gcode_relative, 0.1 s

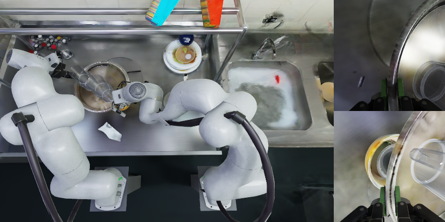R 463 220 156, 28 39 -88, 38 80 47, 16. L 586 511 169, 17 -43 -89, -30 -88 37, 16. Camera 46 -38 1140, 32 1 -95, 0 -100 -1

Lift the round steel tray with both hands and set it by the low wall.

T1 G91 G1 X-0.8 Y-13.8 Z0.2 A0.2 B0.0 C0.1 S0.2
T2 G91 G1 X-1.7 Y-13.5 Z-0.1 A0.2 B0.0 C0.2 S0.3
